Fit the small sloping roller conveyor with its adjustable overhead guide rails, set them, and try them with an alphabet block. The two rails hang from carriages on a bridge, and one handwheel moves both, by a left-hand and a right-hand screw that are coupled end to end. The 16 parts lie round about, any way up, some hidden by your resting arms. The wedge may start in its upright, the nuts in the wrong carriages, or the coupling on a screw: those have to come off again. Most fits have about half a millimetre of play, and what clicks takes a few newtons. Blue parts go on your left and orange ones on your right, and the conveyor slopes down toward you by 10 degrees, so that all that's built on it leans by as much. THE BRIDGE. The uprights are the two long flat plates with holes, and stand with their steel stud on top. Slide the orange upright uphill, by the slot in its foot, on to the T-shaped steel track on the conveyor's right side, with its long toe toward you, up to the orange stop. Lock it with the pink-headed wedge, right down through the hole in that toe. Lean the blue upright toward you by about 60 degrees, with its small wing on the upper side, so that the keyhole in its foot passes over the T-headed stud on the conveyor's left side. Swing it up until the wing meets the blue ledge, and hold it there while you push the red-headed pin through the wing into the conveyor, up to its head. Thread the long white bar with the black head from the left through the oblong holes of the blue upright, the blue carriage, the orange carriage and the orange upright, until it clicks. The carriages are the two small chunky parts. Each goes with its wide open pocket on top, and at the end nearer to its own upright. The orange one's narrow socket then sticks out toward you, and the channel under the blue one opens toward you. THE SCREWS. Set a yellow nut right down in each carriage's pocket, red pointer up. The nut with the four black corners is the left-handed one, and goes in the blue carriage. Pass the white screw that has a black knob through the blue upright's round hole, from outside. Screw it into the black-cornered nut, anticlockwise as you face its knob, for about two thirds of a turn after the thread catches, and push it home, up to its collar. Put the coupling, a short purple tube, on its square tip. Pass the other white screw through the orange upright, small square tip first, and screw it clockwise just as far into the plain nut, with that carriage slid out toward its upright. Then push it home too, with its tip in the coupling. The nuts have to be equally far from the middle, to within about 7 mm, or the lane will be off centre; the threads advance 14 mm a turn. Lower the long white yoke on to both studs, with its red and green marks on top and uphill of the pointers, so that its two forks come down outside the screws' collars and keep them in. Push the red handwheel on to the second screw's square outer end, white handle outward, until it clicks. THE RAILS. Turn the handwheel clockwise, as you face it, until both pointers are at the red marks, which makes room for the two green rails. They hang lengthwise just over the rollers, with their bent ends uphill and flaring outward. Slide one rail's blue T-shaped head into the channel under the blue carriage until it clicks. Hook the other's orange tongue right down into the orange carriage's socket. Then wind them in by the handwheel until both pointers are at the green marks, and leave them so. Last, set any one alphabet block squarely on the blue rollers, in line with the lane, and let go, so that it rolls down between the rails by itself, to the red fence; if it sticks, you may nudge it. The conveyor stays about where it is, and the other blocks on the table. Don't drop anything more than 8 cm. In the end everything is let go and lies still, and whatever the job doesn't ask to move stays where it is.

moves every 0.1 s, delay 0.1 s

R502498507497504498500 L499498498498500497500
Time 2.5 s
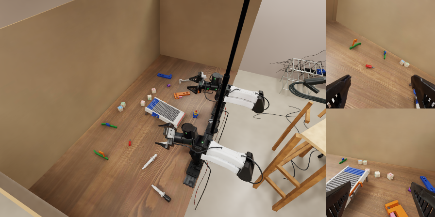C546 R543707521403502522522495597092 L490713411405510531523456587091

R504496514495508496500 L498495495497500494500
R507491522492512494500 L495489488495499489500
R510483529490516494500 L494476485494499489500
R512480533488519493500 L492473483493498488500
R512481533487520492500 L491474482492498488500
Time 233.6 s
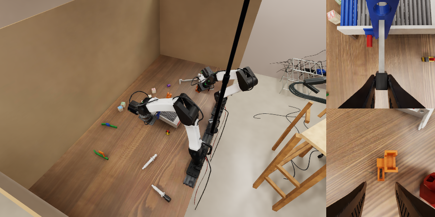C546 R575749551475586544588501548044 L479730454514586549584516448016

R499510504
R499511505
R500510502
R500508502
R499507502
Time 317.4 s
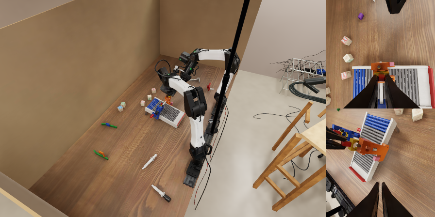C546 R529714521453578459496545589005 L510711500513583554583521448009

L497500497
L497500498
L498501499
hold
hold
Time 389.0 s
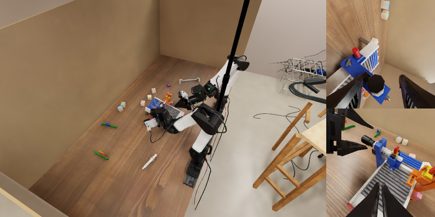C546 R518720475410544497491488599005 L483725462453533582466408517053

L505502501505502514500
L505498502505502514500
L507500501503502512500
L507497500502501509500
L507498499500501506500
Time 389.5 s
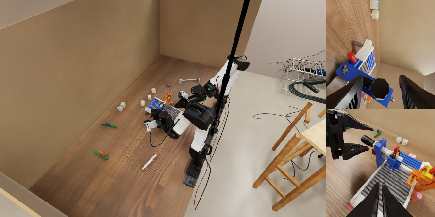C546 R518720475410544497491488599005 L483724463450518584480402509053

L507499499499501504500
L506497499500502504500
L506497500500502504500
L506497500500502504500
L506497500500502503500
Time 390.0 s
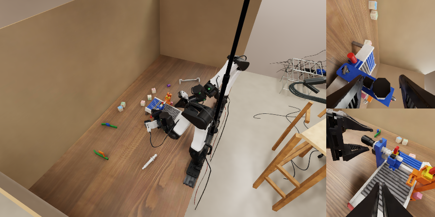C546 R518720475410544497491488599005 L483725463450518584481402510053

L504497500
L502496500
L501495501
L501495500
L501496500
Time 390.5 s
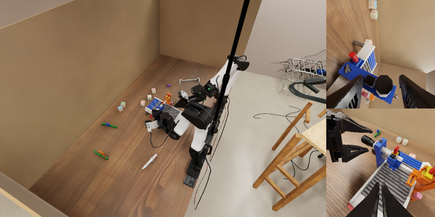C546 R518720475410544497491488599005 L484725463450518585483402510053

L500496500
L500498500
hold
hold
hold
hold
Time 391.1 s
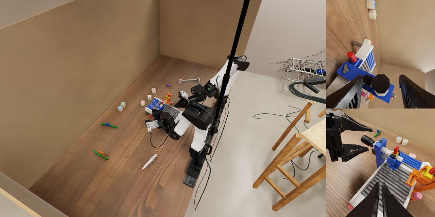C546 R518720475410544497491488599005 L484724463449517585483402510053

hold
L502500501500501500488
L503500501501501499488
L502500501501501500483
L502500501500500500489
L501501500500500499464
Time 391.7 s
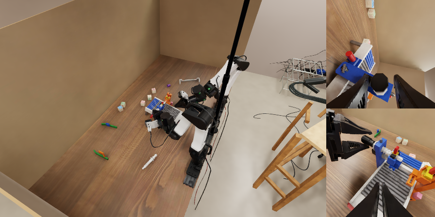C546 R518720475410544497491488599005 L484723463450516585484402509027

L501502500500500499468
L500501500500500500479
L500501500500500500479
L500501500500500500479
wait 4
L498498501
L497494502
L495489503499500496490
L494484504498500492490
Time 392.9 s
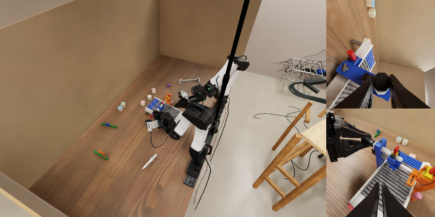C546 R518720475410544497491488599005 L485724463451520585479403511022

L494484503496500489490
L495484503496500488490
L495484502495500486490
L494484501494500485490
L494487501493500484490
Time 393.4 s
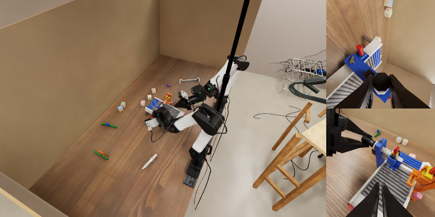C546 R518720475410544497491488599005 L485724463459544580456414524022

L494490501493500483490
L494491501493500482490
L494492502492501482490
L494492502492501481490
L495492503492501480490
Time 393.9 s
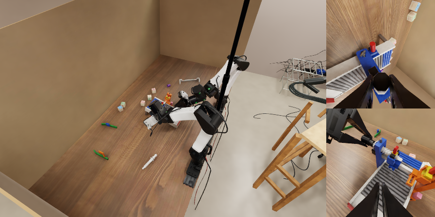C546 R518720475410544497491488599005 L486725462475567570433436537022

L495492503492500480490
L496492503492500480490
L496492503492500480490
L495492503492500480490
L495492503492500481490
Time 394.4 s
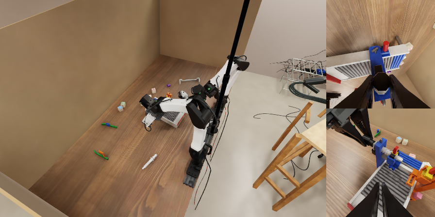C546 R518720475410544497491488599005 L487725462496581559418464545022

L495492503493500481490
L495492503493500481490
L495493503493500480490
L495493502493500480490
L496493502493500481490
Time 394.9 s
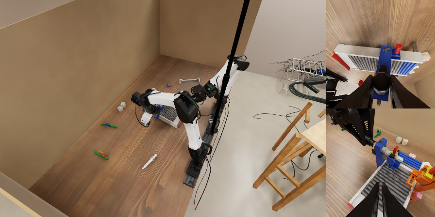C546 R518720475410544497491488599005 L488724462525587542413501548022

L496494502494500483490
L496494502495500485490
L498496502498500490490
L499499502500500495490
L501501501500500497490
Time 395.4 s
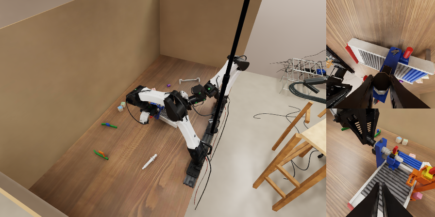C546 R518720475410544497491488599005 L488724462537586535415517549022

L502502501
L502502501
L501502500499499497490
L501502500499499497490
hold
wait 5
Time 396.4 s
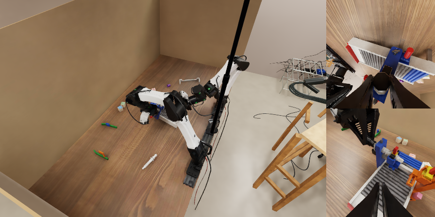C546 R518720475410544497491488599005 L488724462539585535415519549022

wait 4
L501498501501500500490
L503496502
L504494503502499499490
L505492505503499499490
L506491505504499499490
L507490505504499500490
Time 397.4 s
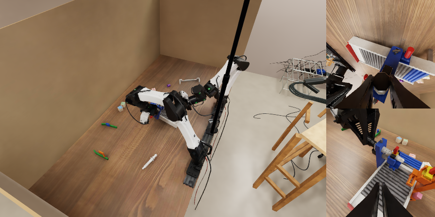C546 R518720475410544497491488599005 L489724462539585535415520548022

L508489506505499500490
L510488508506499500490
L511486509506500499490
L512484510506501499490
L511484511507501500490
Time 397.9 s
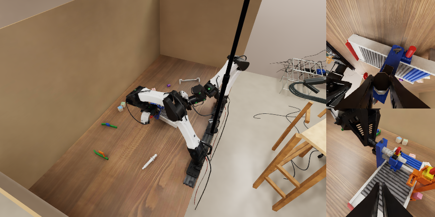C546 R518720475410544497491488599005 L489725463541584537414521547022

L511484511507501500490
L511484510507501500490
L510484510507501500490
L511484510507501500490
L511484510507501500490
L511484510507501500490
L511484509507501500490
L510484510507501500490
L510485509507502499490
L509485509507502499490
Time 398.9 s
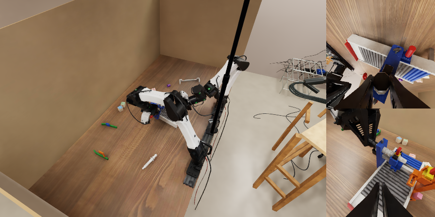C546 R518720475410544497491488599005 L489724463539584537414520547022

L509485510507502499490
R498487507499497499500 L503497501502501499490
R495476514498495499500 L497508493497500500490
R493472509497494501500 L498508493497500500490
R492467513498490500509 L499504496
R495475521502487494509 L500501499500500500490
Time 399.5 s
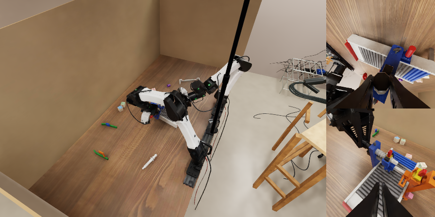C546 R518716480413549495488488598009 L489725463539584537414520547022

R495475522502486495500 L500500500
R493475520502486496510
R494482524503486494510
R494485530504488493505
R494486519502489496500
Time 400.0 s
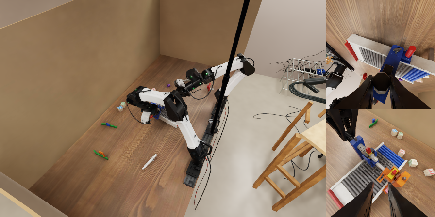C546 R517712497421561493479485597023 L489725463539584537414520547022

R494487519502489497511
R496488525502490495511
R495487535503491494505
R494486525503491498500
R494488525503491498511
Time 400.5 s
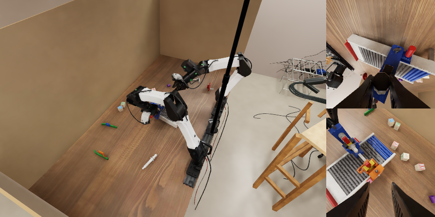C546 R516710511430571490471484595036 L489724463539584537414520547022

R496493529502492496511
R494494537502493494505
R494494528502493497500
R494496528502492497510
R496499531502493496510
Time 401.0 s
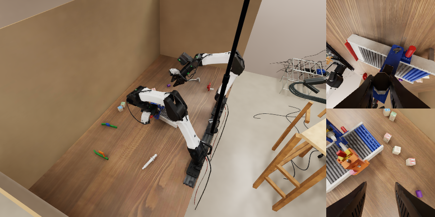C546 R516711524438578489466486593049 L489724463539584537414520547022

R494502539502493494500
R495501530501494496500
R494503530502494497500
R496506532501494496500
R496509538501494494500
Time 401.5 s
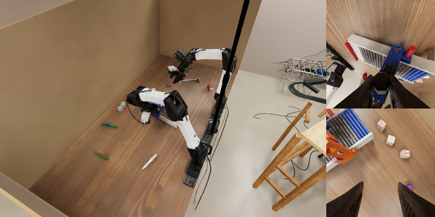C546 R515715540449585489461489591053 L490725463539584537414520547022

R497508530501495495500
R496510530502495496500
R497512533503495495500
R499517540503496492500
R501516533503497493500
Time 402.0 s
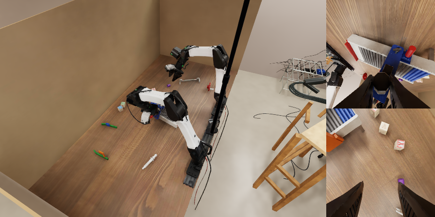C546 R514722553458590487455492589053 L490724463539584537414520547022

R500517533503497493500
R500518534503496493500
R500523540503496492500
R502520533503497493500
R502524528501497492500
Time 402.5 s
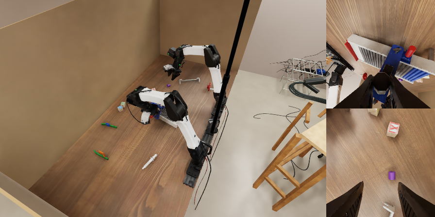C546 R513729565467594488451494587053 L490725463539584537414520547022

R501526524500497492500
R501529524499497492500
R503529521499498492500
R503519517500499495500
R500514512
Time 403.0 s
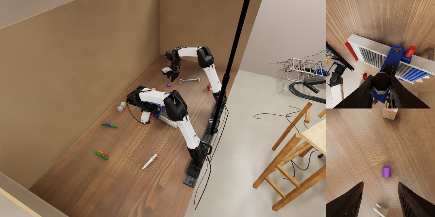C546 R513740571477596486447500585053 L490724463539584537414520547022

R499512508500499499500
R498514507
R498514507
R497513507
R496511507501500500500
